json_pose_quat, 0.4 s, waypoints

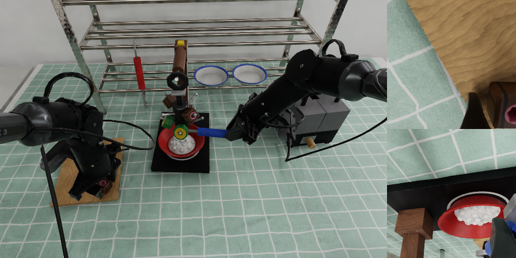R 386 -70 107, 15 52 -84, -96 27 0, 20. L 302 232 29, 3 8 -100, 90 -43 -1, 42. Camera 0 29 528, 69 -2 -72, -3 -100 -1
{"right": {"position": [0.386, -0.070, 0.107], "rotation": [0.225, -0.578, 0.765, 0.172], "gripper": 0.020}, "left": {"position": [0.302, 0.232, 0.029], "rotation": [0.026, -0.845, -0.533, -0.032], "gripper": 0.042}}

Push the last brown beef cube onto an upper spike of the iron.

{"right": {"position": [0.388, -0.071, 0.107], "rotation": [0.233, -0.578, 0.763, 0.172], "gripper": 0.000}, "left": {"position": [0.304, 0.233, 0.029], "rotation": [0.020, -0.843, -0.536, -0.037], "gripper": 0.028}}
